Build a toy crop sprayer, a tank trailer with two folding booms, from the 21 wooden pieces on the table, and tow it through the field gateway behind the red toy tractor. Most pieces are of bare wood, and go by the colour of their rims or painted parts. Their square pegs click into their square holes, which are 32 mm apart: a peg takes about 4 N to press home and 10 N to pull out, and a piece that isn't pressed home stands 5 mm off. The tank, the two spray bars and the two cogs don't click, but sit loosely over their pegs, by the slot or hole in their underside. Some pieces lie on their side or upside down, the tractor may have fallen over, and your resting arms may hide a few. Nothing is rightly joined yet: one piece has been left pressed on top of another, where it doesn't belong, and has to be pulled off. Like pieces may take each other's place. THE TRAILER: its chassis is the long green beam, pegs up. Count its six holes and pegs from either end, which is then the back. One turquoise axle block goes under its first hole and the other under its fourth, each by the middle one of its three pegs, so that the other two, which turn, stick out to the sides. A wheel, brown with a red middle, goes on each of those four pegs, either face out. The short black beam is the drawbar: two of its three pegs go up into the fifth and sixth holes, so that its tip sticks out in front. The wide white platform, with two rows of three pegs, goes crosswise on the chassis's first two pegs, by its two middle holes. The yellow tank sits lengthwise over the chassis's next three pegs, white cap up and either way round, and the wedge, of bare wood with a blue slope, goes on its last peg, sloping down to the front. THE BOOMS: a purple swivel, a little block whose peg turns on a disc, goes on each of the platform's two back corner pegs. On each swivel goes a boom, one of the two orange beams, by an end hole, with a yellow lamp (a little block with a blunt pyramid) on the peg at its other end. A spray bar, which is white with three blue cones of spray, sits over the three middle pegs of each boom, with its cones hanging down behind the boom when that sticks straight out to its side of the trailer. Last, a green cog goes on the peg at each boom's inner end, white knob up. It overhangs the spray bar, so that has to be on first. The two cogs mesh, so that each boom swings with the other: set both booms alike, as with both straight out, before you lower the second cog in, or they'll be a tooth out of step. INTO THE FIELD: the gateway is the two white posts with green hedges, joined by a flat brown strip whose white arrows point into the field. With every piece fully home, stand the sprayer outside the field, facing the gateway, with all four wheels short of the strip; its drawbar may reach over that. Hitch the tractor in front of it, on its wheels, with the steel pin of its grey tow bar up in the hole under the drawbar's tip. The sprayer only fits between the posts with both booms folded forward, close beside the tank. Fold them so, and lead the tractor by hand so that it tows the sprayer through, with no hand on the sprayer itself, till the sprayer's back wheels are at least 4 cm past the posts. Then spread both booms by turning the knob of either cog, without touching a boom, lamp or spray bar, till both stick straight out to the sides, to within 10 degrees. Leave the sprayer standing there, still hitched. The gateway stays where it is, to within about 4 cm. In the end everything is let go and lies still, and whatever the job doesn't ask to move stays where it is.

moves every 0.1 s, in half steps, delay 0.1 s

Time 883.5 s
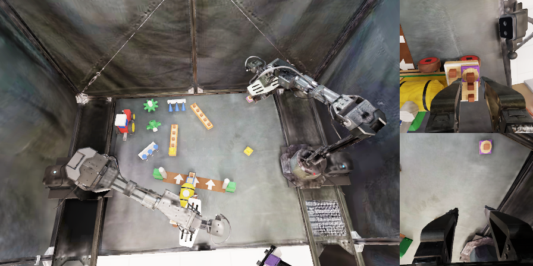C565 R567718384497600502592502539039 L491732258502600501483501401028

R522522497501580509500 L500460500
R522522497501580509500 L501448498
R522524497501580509500 L501448498
R523524495501582509500 L501456498
R521524494501580509500 L501474498
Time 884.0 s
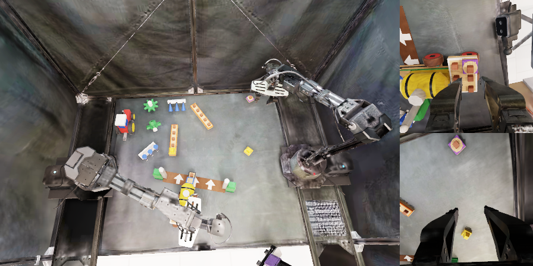C565 R569723383493600506597508476039 L491724259502600501483501401028

R523524495501582511500 L498486499
R519524500499580510500 L498494499
R515524505498580512500 L501496498
R506524514498580512500
R503524524498580512500 L499496497
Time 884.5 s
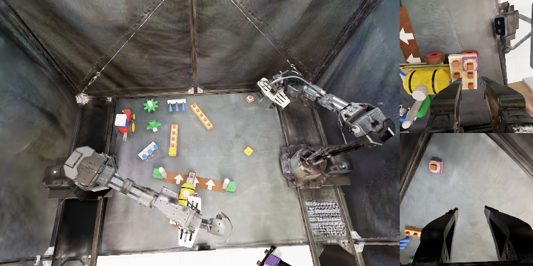C565 R571727384490599511562515423039 L491722259502600501483501401028

R497526535496580511500 L499496497
R493526542496580513500
R491524548495580515500 L499498496
R487520553497580516500
R488520555497580516500
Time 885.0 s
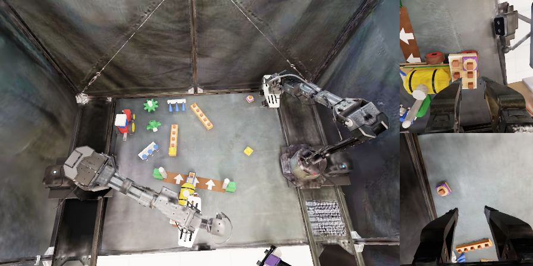C565 R569732393488598515501515401039 L491722259502600501483501401028

R487522555495578515500
R488522555496578518500
R491522554496580518500
R492522550494574517500
R493522546495566515500
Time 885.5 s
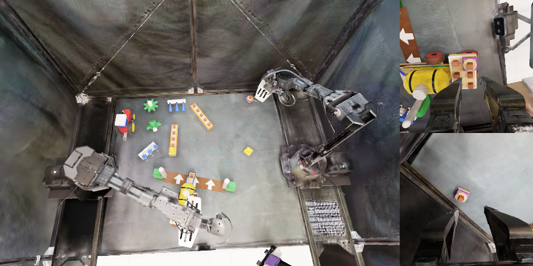C565 R567736405487597519440508420039 L491722258502600501483501401028

R497516537496550511500
R498512527499536510500
R501506515499518504500
R503502509499508502500
R503502505
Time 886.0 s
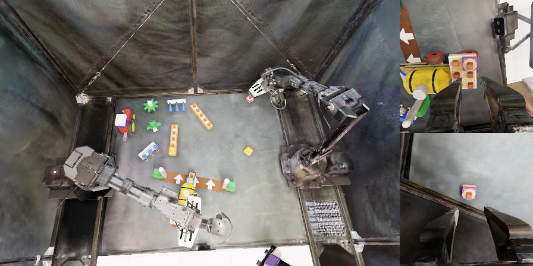C565 R566739411486597521419501442039 L491722258502600501483501401028

R503500503
hold
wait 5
R497514503
R494528504
R489550509
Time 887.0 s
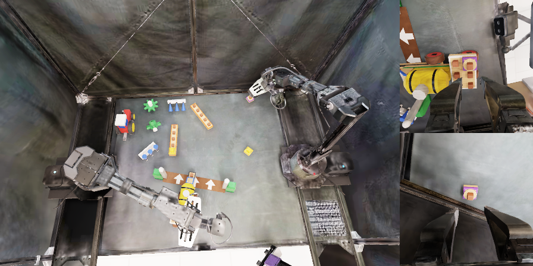C565 R566740412486597521418501443039 L491722258502600501483501401028

R486566510
R487562508
R491550501
R495530496
R497516491
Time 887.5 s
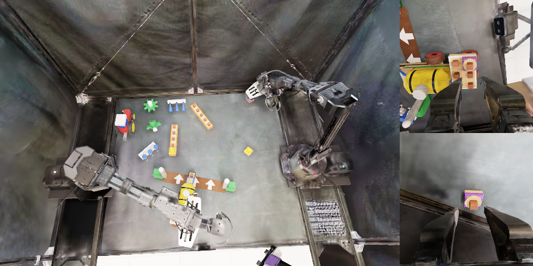C565 R565751416486596522418501443039 L491722258502600501483501401028

R497508489
R497506489
R497506489
R497506489
R499504491
R498504493
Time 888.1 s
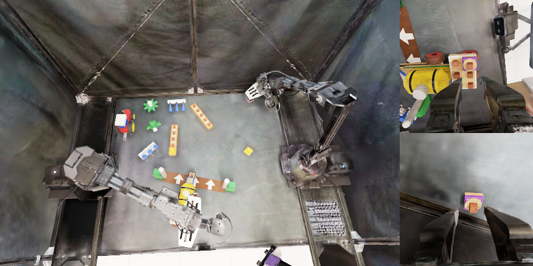C565 R565752415486597522418501443039 L491722258502600501483501401028

hold
hold
hold
R500498500500498500460
R498498499500498500460
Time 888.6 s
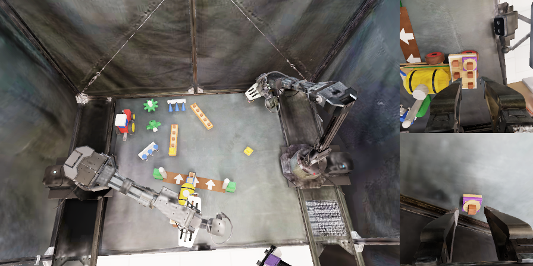C565 R564752415486597521418501443032 L491722258502600501483501401028

R498498499500498500475
R500498500500500500487
R500500500500500500487
R500498500500500500487
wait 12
R500484500
R501470503
R482462484501488498490
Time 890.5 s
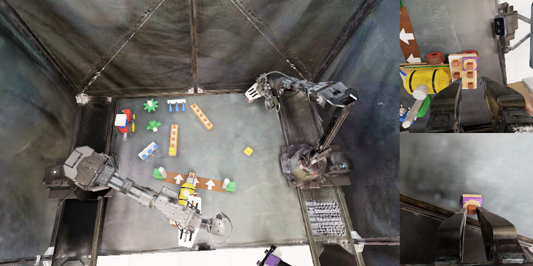C565 R564752414486597521418501443013 L491722258502600501483501401028

R461456471501478498490
R431468435499456497490
R411480410497442497490
R400490392495434496490
R402498382495432496490
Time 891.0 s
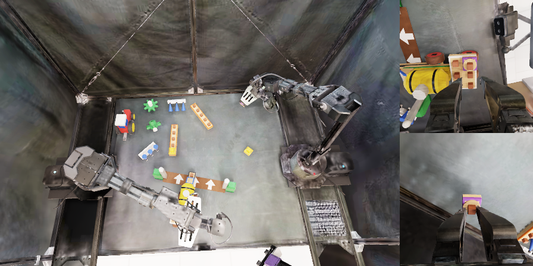C565 R552745401483597515438501422013 L491722258502600501483501401028

R404502381495430496490
R407504379495430496490
R404502383497430497490
R400502386496430499490
R398502387497432501490
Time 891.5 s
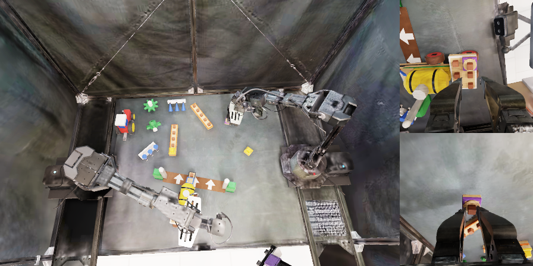C565 R530745373481598502489500401013 L491722258502600501483501401028

R398502385497432501490
R398502385499434504490
R398502385501434504490
R402502393500440506490
R411502400500444506490
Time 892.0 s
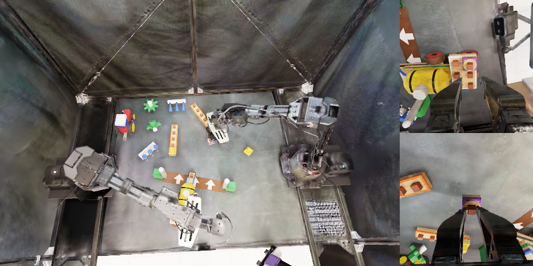C565 R509745346481598490540499409013 L491722258502600501483501401028

R434500426500460506490
R452502447499472504490
R474500475499486504490
R485500495
R491500503
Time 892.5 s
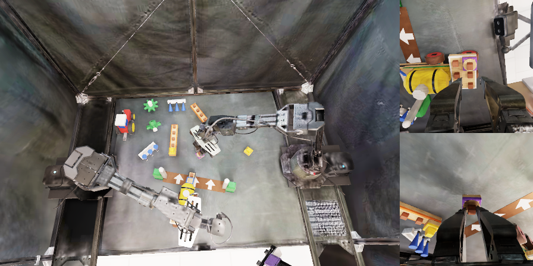C565 R498745332481597485562500422013 L491722258502600501483501401028

R492500506
R492498506
R494500506
R494498506
R496500505
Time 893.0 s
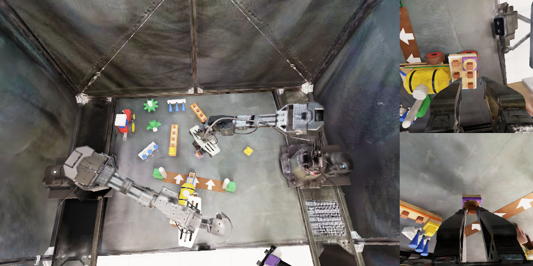C565 R497745332480597485563500422013 L491722258502600501483501401028

R497498503
hold
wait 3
R501512503
R502520501
R504534501501502498490
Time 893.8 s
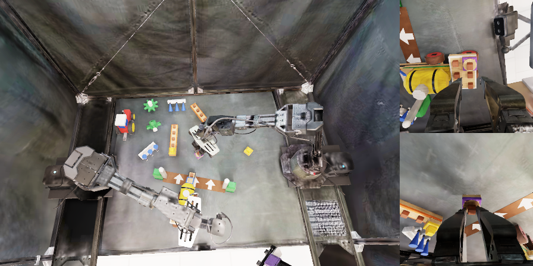C565 R497745332480597485563501422013 L491722258502600501483501401028

R506540500
R509540499
R507530498
R507520498
R509514497
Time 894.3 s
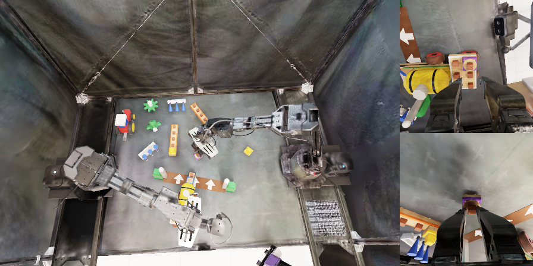C565 R496751332479597486562502422013 L491722258502600501483501401028

R509510497
R509508497
R509508497
R509508497
R506504496
hold
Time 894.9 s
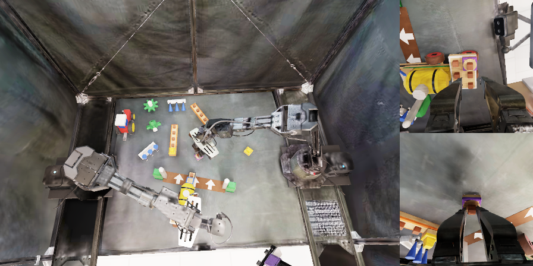C565 R497752332480597485562501422013 L491722258502600501483501401028

hold
hold
hold
hold
R502502501499500497517 L500498500500500500511
R500500500501500498517 L501498503500500500511
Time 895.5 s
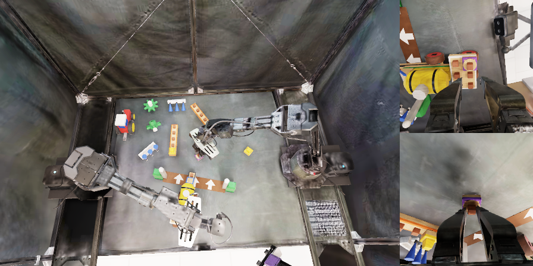C565 R497752332480597485562501422014 L491722258502600501483501401030

R499498502500502500513 L499500502500500500506
hold
hold
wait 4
R501486504
R504472508
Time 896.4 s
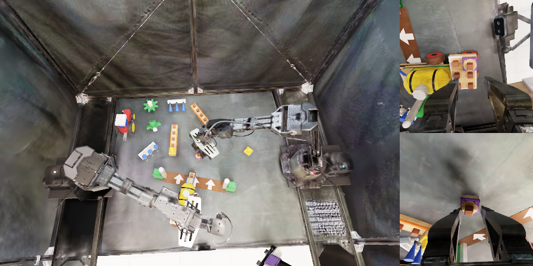C565 R497752332481597485562500421027 L491722258502600501483501401038

R512446516502496501500
R514422528503494503500
R531418559511474506500 L508502515499496502500
R549426589517452507500 L513504532499488502500
R565436610519442506500 L527510566500476500500
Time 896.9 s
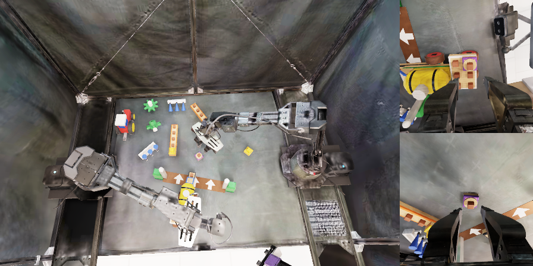C565 R502743338482598487571503429027 L491722259502600501484501401038

R579446612520440502500 L539516599500466500500
R588450604521438500500 L543520627500456500500
R595452596519436500500 L540522641499452502500
R601454590518436497500 L534522648499448502500
R604454586518436495500 L525524649499450502500
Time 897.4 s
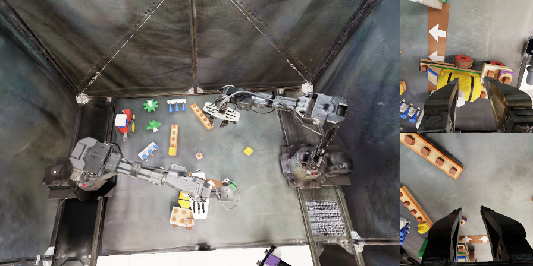C565 R520732361485599493596513474027 L499725281502600501511500401038

R610454576516434495500 L515526648499450502500
R614456571514434494500 L509528648499450502500
R621458562511434491500 L498528649501450503500
R625460555510434489500 L492530649499450502500
R619462543508438490500 L487538632499454502500
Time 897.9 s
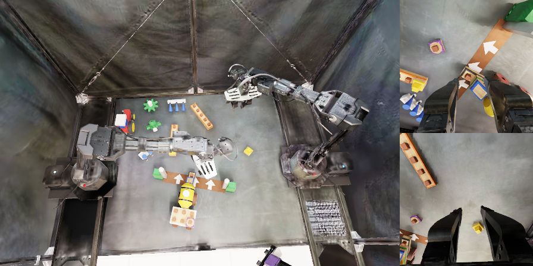C565 R545723377492600498595508529027 L502728314502600501547500412038

R613466534506442489500 L482546620499458502500
R586476521504456493500 L486552569499476504500
R561484512502470494500 L492558531501490504500
R531492502501484498500 L497542503
R513498500498494499500 L498524499
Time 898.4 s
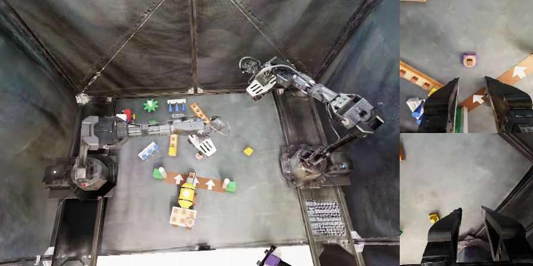C565 R565717384498600500579501561027 L500736332502600502564500424038

L498512499
L498512499
L499510497
L499512497
L499508497
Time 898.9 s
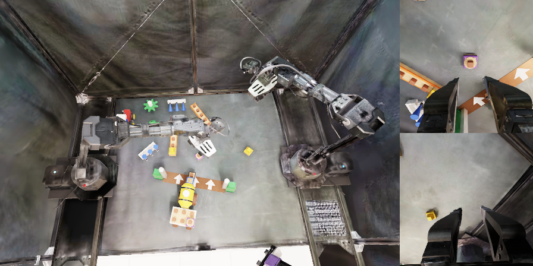C565 R566716384499600500578501562027 L500738332501600502565500424038

L499506497
hold
hold
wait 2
L501514498498498499500
L502530501498496499500
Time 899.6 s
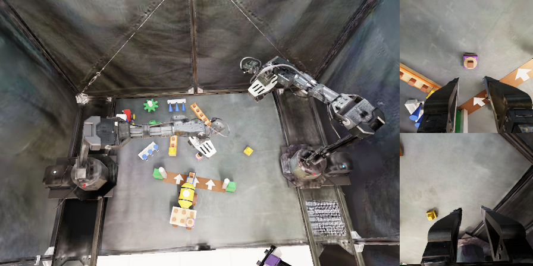C565 R566716384498600499578502562027 L500739332501600502565501424038

L502552501500494500500
L501564503
L499562502
L499548502
L499526502
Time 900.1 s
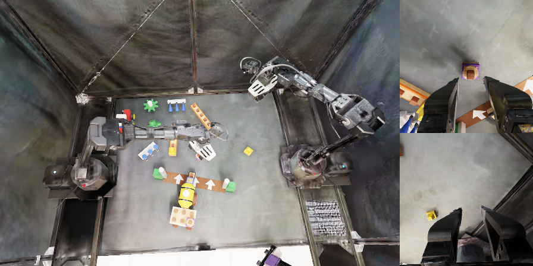C565 R566716384498600499578502562027 L500750332501600502567501425038

L502510501
hold
hold
hold
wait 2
L500500500500500500462
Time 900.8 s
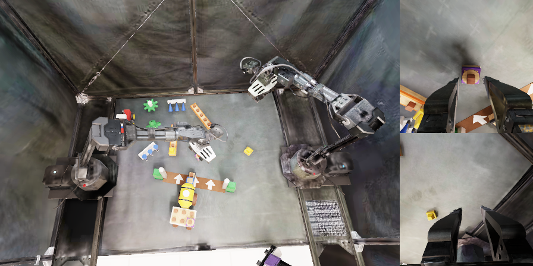C565 R566716384498600499578502562027 L500752332501600502567501426038

L499500502500498500462
L499500502500498500476
L500500500500500500488
L500500500500500500488
L501498503500500500488
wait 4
L502484501
L501468503
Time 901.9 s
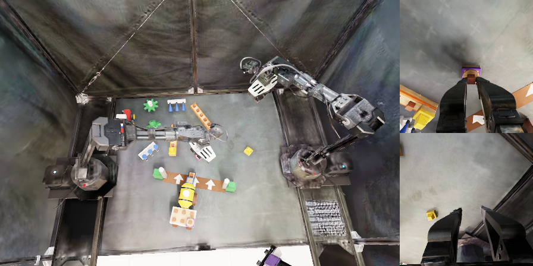C565 R566716384498600499578502562027 L500752332500600502567501426012

L507444483499504497490
L510424468499510496490
L516394432500520494490
L516380400500530494490
L509374383501536492490
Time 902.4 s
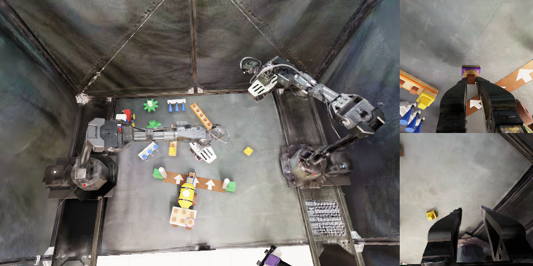C565 R566716384498600499578502562027 L500742326498600501563502422012

L499374380501536492490
L488376382501536492490
L478378388500536494490
L465398381499538496490
L457416373499542496490
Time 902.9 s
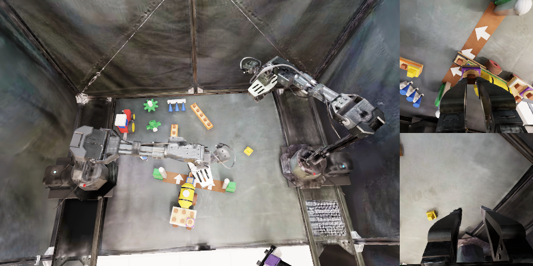C565 R566716384498600499578502562027 L497720300499600501540502408012

L447450365497544495490
L439472363498548493490
L426496367497548495490
L417510372499548497490
L435538408499536497490
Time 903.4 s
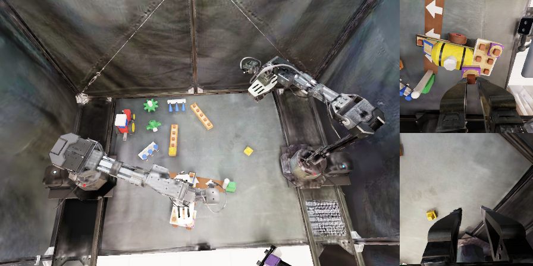C565 R566716384498600499578502562027 L484714271501600501507501400012

L453564443499524497490
L477560480499510497490
L488548498
L493530502
L493524502
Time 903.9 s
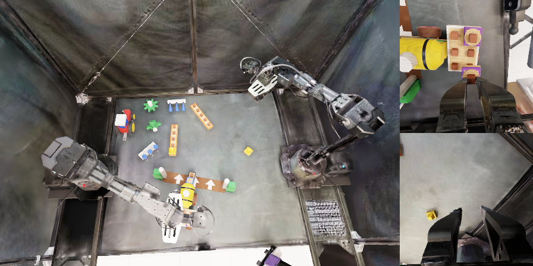C565 R566716384498600499578502562027 L476726261501600501494501400012

L494514500
L496504499
L496502501
hold
L496500501
hold
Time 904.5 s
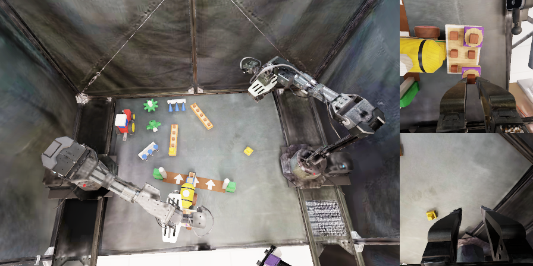C565 R566716384498600499578502562027 L476728261501600500494500400012

L496498499
hold
L499496497
hold
hold
hold
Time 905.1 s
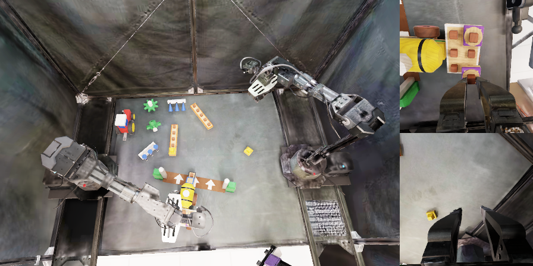C565 R566716384498600499578502562027 L476728261502600500493501400012

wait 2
L497504501
L493510502498502499490
L493512502
L496512501
L497510501
L498508499
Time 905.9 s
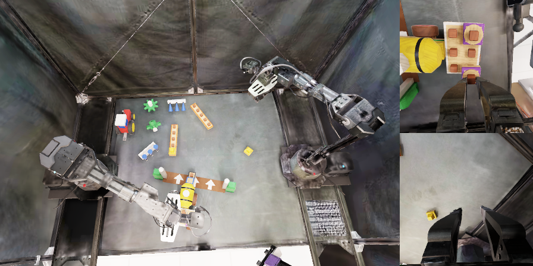C565 R566716384498600499578502562027 L475730262502600500492500400012

L498504499
L498504499
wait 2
L500502500
L500504500
L502504501
L502504501
L502504501
L502506501
L502506501
L504506501
L504508501
L502510501
L502512501
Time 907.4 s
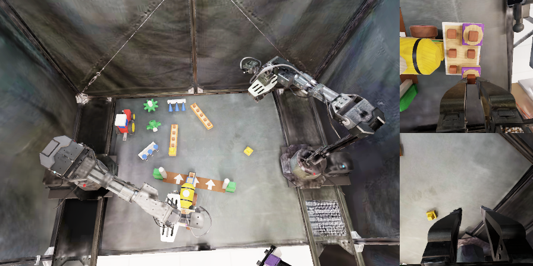C565 R566716384498600499578502562027 L475731261503600499492499400012

L501510503
L501510503
L499512502
L501508503
L499508502
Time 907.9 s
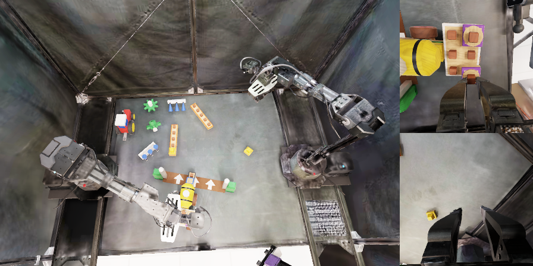C565 R566716384498600499578502562027 L475731261503600499492499400012

L500504500
hold
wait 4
L499498502500500500514
L499500502500500500508
L500502500500500500506
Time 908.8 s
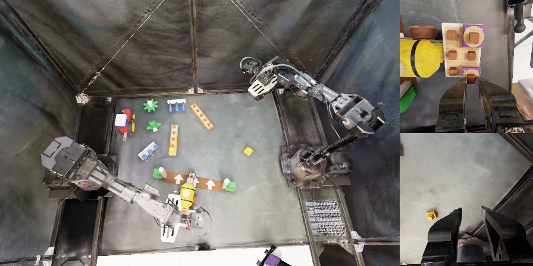C565 R566716384498600499578502562027 L475732261502600500492500400017

hold
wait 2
L500506500
L498512499502500501500
L498514499
L497518501503500503500
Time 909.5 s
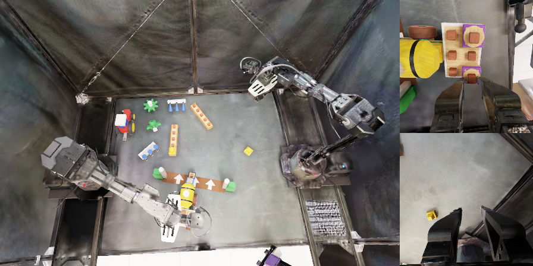C565 R566716384498600499578502562027 L475733261502600499492500400021

L496522501
L493526502503500505500
L493522502
L496520501
L495518503
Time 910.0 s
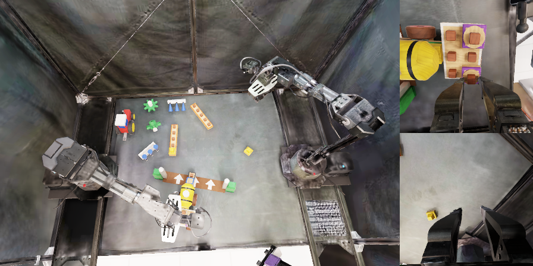C565 R566716384498600499578502562027 L475734261502600500492500400021

L495518503
L499506502502500501500
L504498499501500498500
L504494499
L502492501
L504488501
L502484501
L504484499
L507486498
L508488496
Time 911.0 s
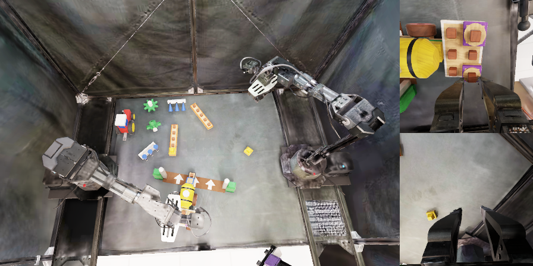C565 R566716384498600499578502562027 L474734262500600501492501400021

L508488496
L509486497
L508486496
L508488496
L506488496
L503490497
L501494498
